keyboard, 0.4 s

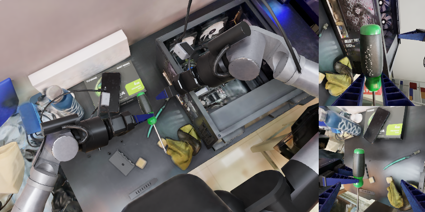R 32 795 294, -63 78 1, 68 55 49, 103. L -33 858 236, 81 39 43, 43 -90 2, 29. Camera 1095, 0 95 30, 100 0 0

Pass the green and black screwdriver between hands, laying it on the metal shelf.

R> a24 f4 s7 k4 l1 L> x29
